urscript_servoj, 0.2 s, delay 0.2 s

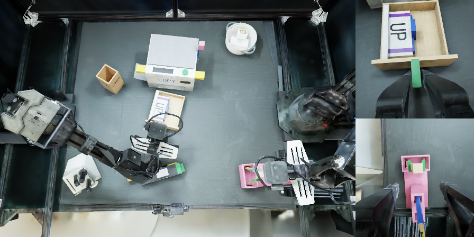R joints 57 -21 30 -18 69 60, -212 -269 196, -2 34 -94, 100 6 0, 59. L joints -29 33 9 49 74 -130, -55 55 30, 73 -17 -66, -24 -97 -1, 11. Camera -236 -4 906, 25 0 -97, -1 -100 0
servoj([1.0010, -0.3586, 0.5286, -0.3069, 1.1982, 1.0431]) # right
rq_move(4) # right
servoj([-0.4993, 0.5740, 0.1507, 0.8551, 1.2852, -2.2745]) # left
rq_move(207) # left

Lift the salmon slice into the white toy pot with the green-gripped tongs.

rq_move(0) # right
servoj([-0.4830, 0.5593, 0.1489, 0.8652, 1.2889, -2.2733]) # left
rq_move(255) # left
